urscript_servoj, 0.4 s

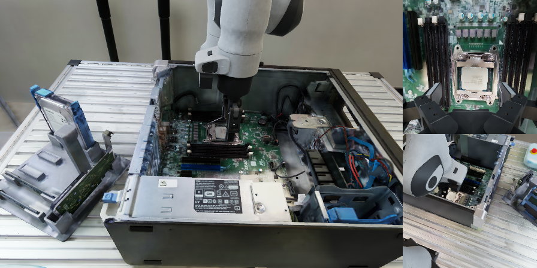R joints 25 2 -5 -172 3 178 42, 304 102 53, 7 3 -100, -94 -33 -7, 85. Camera 753 162 459, -69 -19 -70, -32 95 5
servoj([0.4341, 0.0322, -0.0960, -3.0079, 0.0568, 3.1112, 0.7250])
rq_move(1)

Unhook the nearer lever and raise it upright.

servoj([0.3876, -0.0802, -0.1365, -3.0126, -0.0304, 3.0170, 0.7410])
rq_move(0)
